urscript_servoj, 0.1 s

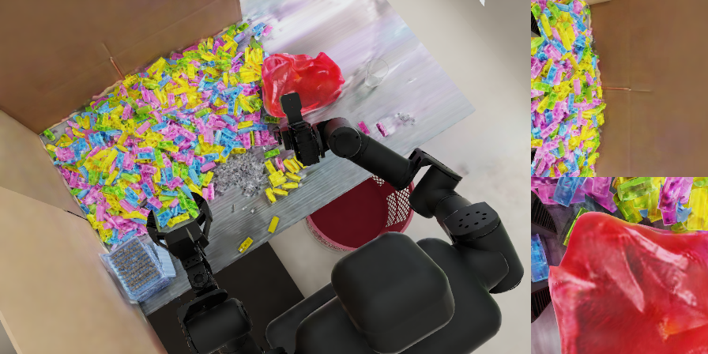R joints -29 -19 29 -96 -90 47 -79, 536 -150 15, 53 -13 -84, -25 -97 -1, 46. L joints 3 7 9 -157 16 78 -3, 471 227 232, 94 -14 -30, -14 -99 2, 94. Camera 147 167 1326, 22 -14 -97, -54 -84 -1
servoj([-0.5080, -0.3360, 0.5071, -1.6670, -1.5764, 0.8133, -1.3838]) # right
rq_move(131) # right
servoj([0.0441, 0.1262, 0.1602, -2.7374, 0.2720, 1.3528, -0.0451]) # left
rq_move(0) # left

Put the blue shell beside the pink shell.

servoj([-0.5182, -0.3451, 0.5236, -1.6622, -1.5906, 0.8001, -1.3875]) # right
rq_move(158) # right
